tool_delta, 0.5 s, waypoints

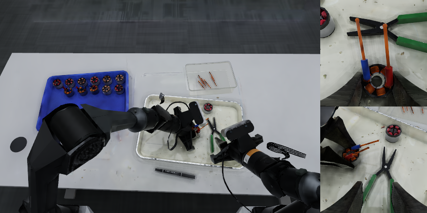R 182 635 234, -29 68 67, 92 -1 40, 34. L 99 699 288, 59 79 15, 24 0 -97, 34. Camera 718, -3 87 49, 100 3 0

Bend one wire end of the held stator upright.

R557496520509514493466 L521447448491504511466
